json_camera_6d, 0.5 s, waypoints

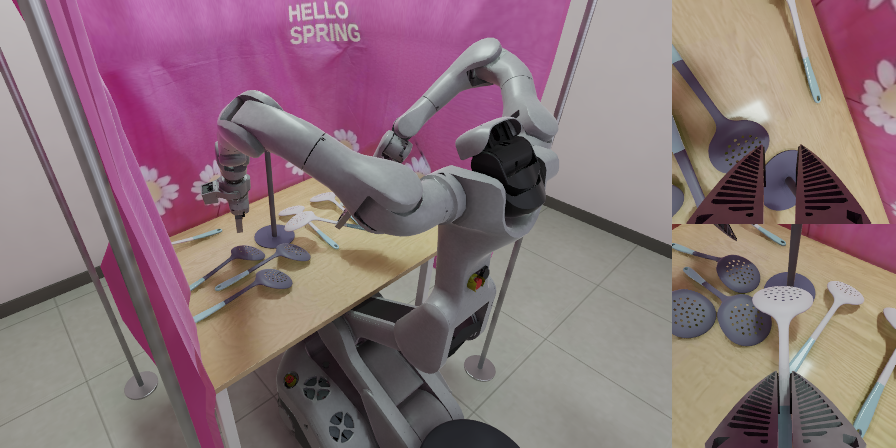R 13 -2 1393, -45 65 61, 23 -57 79, 15. L -319 -2 1372, -13 55 83, -23 -83 51, 42. Camera 897, 0 -83 -57
{"right": {"position": [0.013, -0.002, 1.393], "rotation": [-0.862, -0.496, -0.108, 0.232, -0.574, 0.785], "gripper": 0.015}, "left": {"position": [-0.319, -0.002, 1.372], "rotation": [-0.965, 0.121, -0.233, -0.227, -0.829, 0.511], "gripper": 0.042}}

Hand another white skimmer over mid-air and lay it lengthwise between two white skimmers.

{"right": {"position": [0.037, -0.007, 1.460], "rotation": [-0.669, -0.724, 0.165, 0.636, -0.444, 0.631], "gripper": 0.000}, "left": {"position": [-0.477, 0.027, 1.388], "rotation": [-0.845, 0.151, -0.513, -0.299, -0.928, 0.220], "gripper": 0.044}}
